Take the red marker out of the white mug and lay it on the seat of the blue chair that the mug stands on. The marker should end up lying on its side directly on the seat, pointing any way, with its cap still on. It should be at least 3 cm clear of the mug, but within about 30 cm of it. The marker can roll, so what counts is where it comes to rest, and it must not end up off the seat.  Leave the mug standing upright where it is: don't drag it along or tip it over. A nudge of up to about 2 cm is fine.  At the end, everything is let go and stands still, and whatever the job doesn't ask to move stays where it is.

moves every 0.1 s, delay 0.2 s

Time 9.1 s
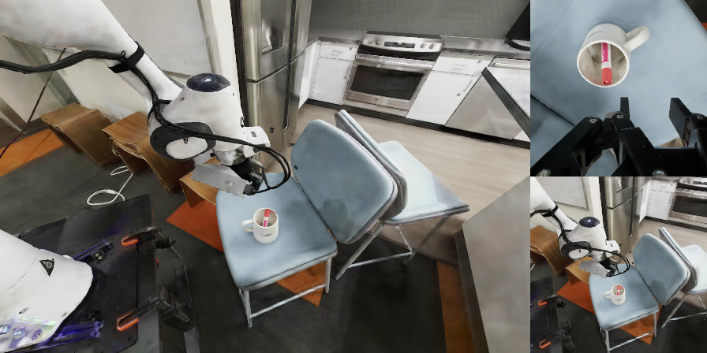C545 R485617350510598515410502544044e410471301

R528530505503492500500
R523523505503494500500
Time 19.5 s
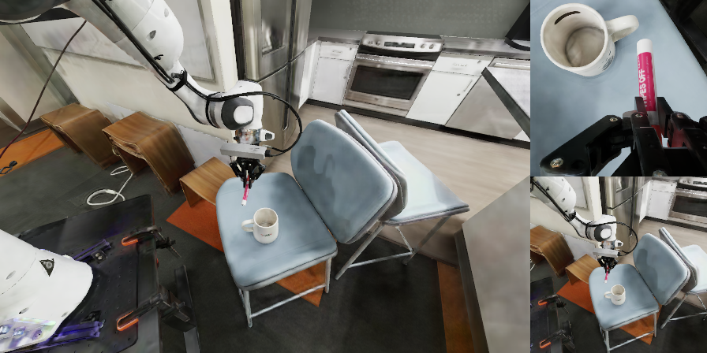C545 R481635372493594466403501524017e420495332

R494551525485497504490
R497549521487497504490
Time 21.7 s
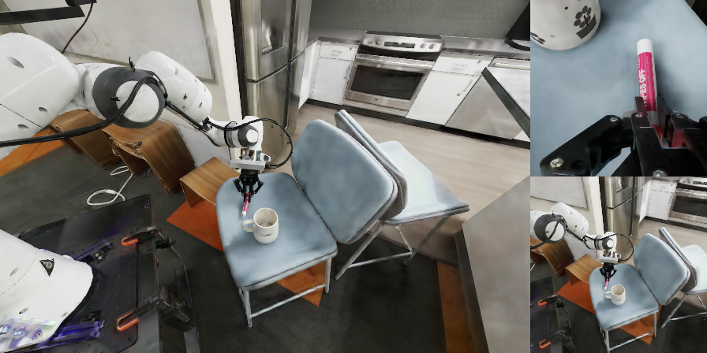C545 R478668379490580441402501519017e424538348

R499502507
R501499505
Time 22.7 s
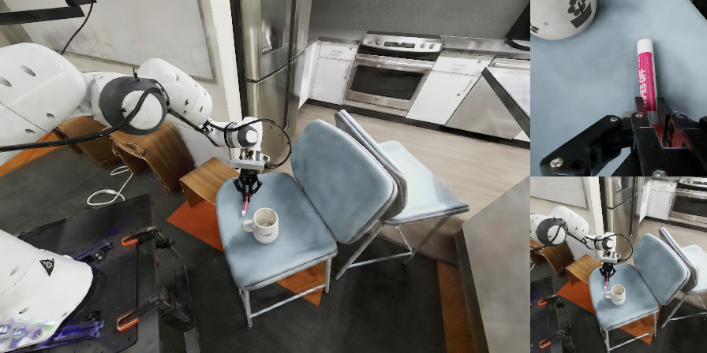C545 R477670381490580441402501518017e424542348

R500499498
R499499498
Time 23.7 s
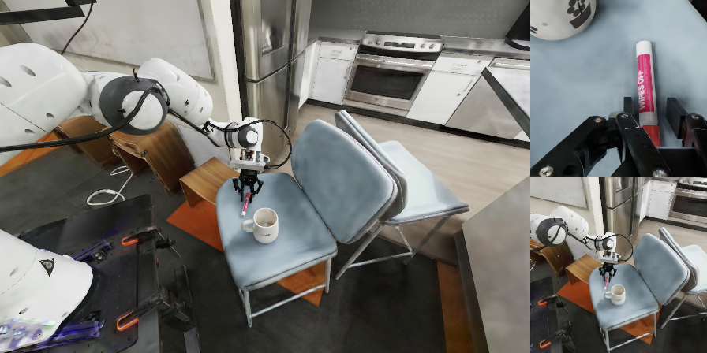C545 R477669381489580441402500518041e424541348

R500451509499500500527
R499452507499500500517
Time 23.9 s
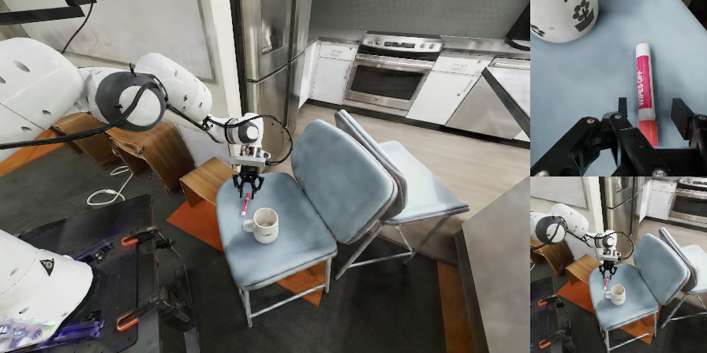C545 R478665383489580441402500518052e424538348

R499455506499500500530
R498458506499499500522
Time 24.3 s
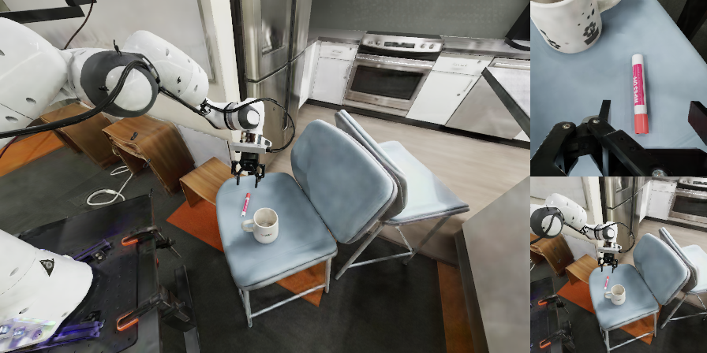C545 R479651386488580442402499519081e423531348

R498492498
R498498497
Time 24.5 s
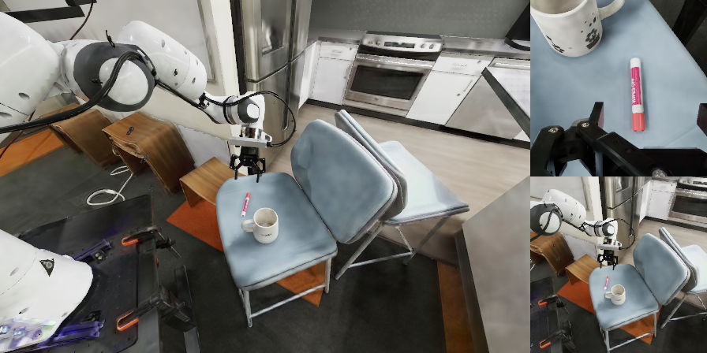C545 R479647387488580442402499519089e423528348

R498499497
R499498498
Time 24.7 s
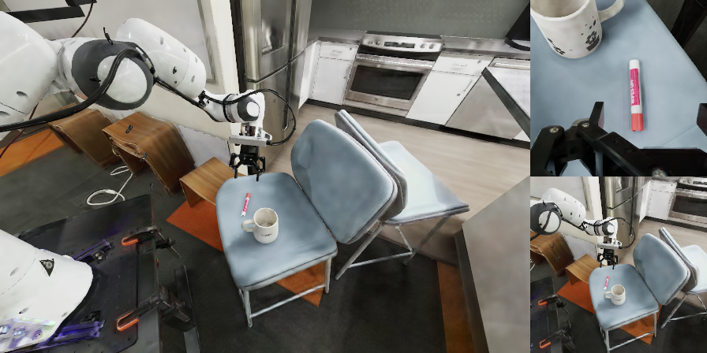C545 R478646387488580442402499519089e423528347

R500497499
R501497499
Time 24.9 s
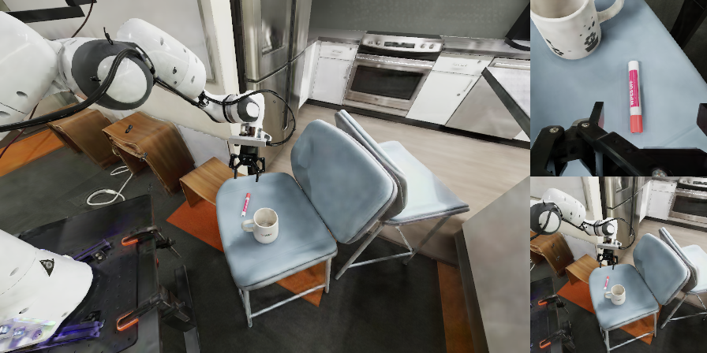C545 R478646387487580441402498519089e423528348

R502497499
R503497498
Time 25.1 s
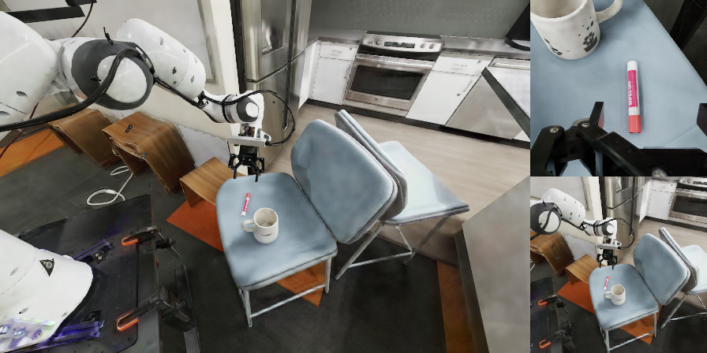C545 R477646387487580441402498519089e422528348

R504498498
R503499498
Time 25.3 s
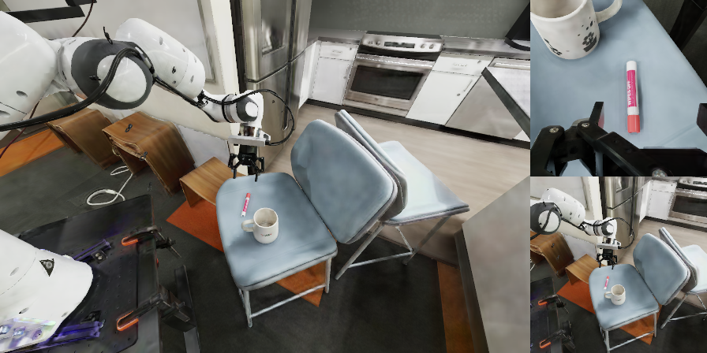C545 R477646387488580441402498518089e422527348

R502500499
hold
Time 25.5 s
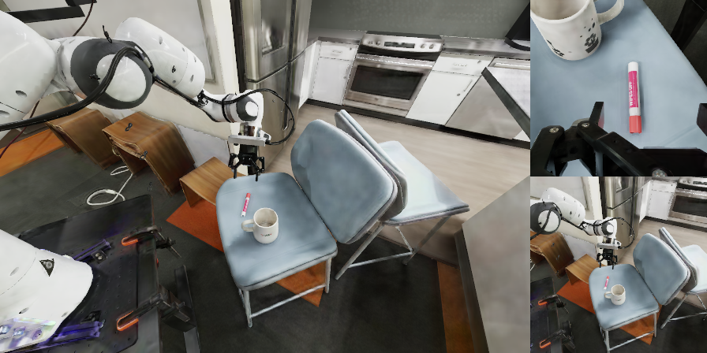C545 R478645387488580441402499518089e422527348

hold
hold
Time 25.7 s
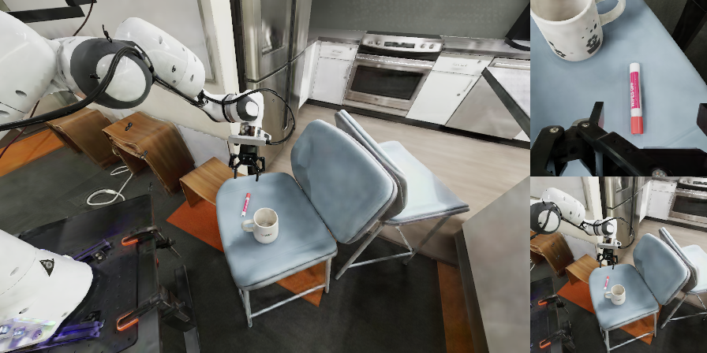C545 R478645387489579440402499518089e422527348

hold
hold
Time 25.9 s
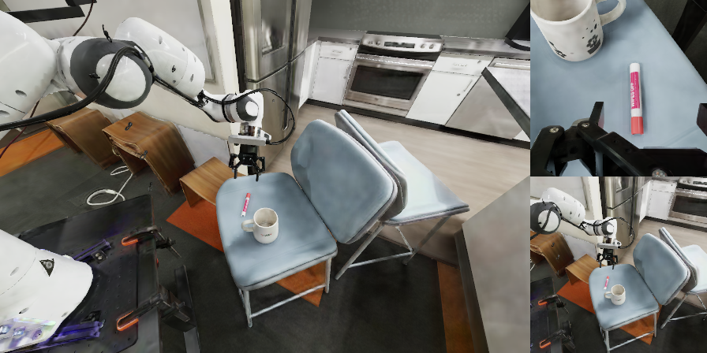C545 R478645387489579440402499518089e422527348

hold
hold
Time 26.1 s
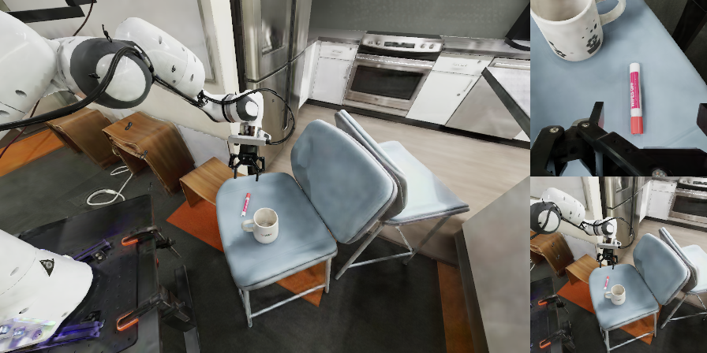C545 R478645387489579440402499518089e422527348

hold
hold
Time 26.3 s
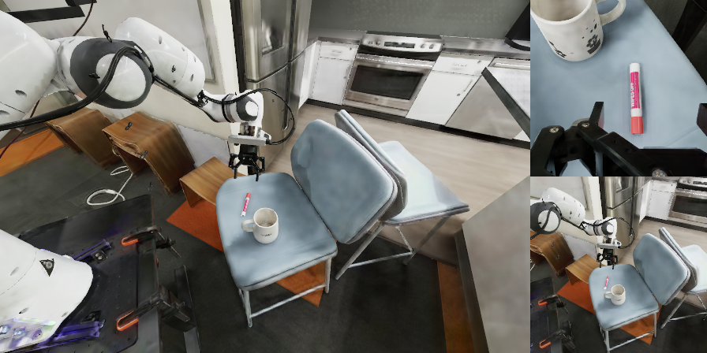C545 R478645387489579440402499518089e422527348

hold
hold
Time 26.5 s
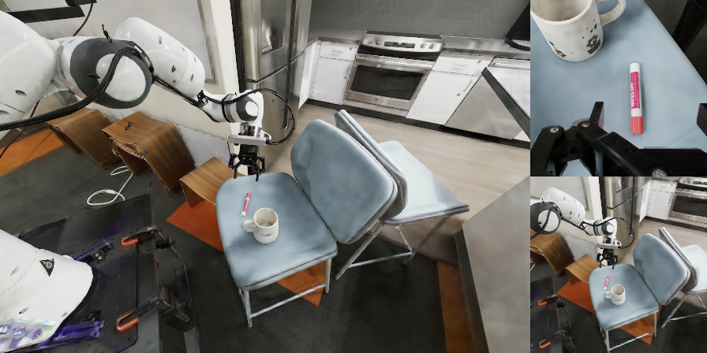C545 R478645387489579440402499518089e422527348

hold
hold
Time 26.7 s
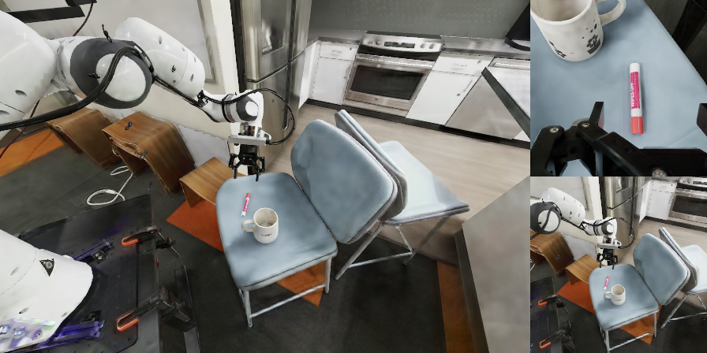C545 R478645387489579440402499518089e422527348

hold
hold
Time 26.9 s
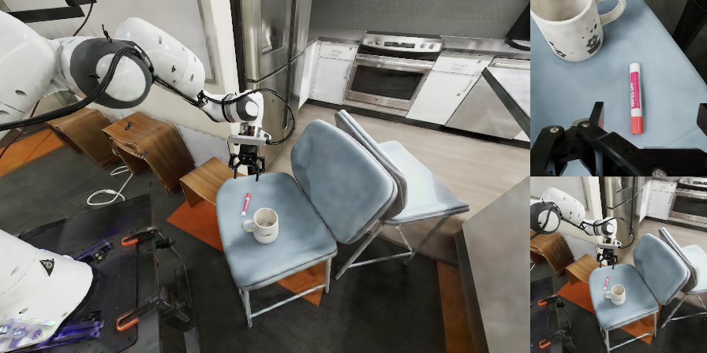C545 R478645387489579440402499518089e422527348

done
